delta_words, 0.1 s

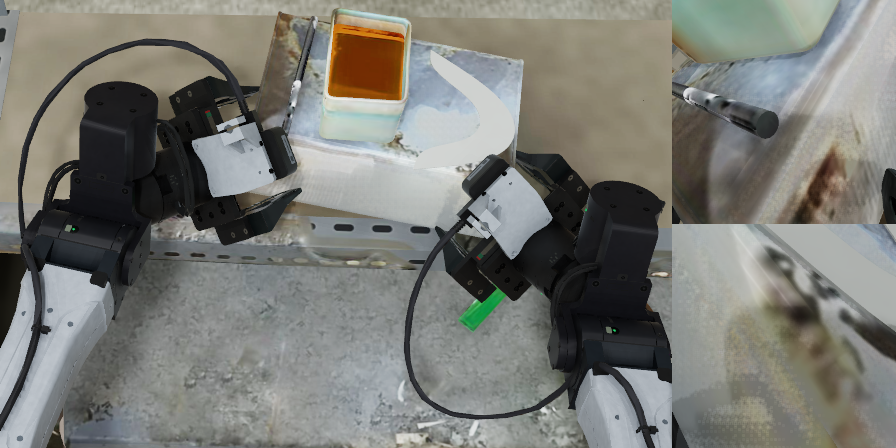R 192 840 514, -45 39 80, 66 -46 60, 98. L -14 807 547, 71 34 61, 40 52 -76, 98. Camera 1119, 5 87 50, 100 -6 0

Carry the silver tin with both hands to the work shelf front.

R left 19 up 27 near 10 tipaway 4 ccw 5 L right 15 up 32 near 23 tipaway 4 cw 4 tipright 2
